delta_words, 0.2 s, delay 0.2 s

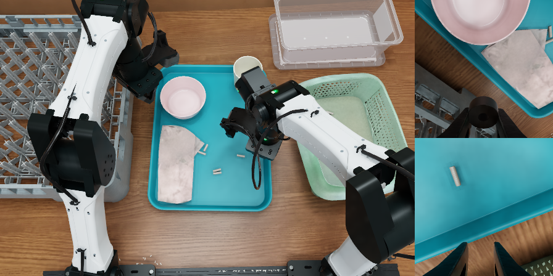R 122 789 288, 4 100 6, 41 -7 91, 20. L -147 710 380, 11 99 -13, 71 -17 -68, 21. Camera 868, -1 93 36, 100 1 0

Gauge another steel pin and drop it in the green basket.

R left 43 down 52 near 6 tipnear 4 ccw 14 tipleft 1 open 1 L right 0 tipaway 0 close 21
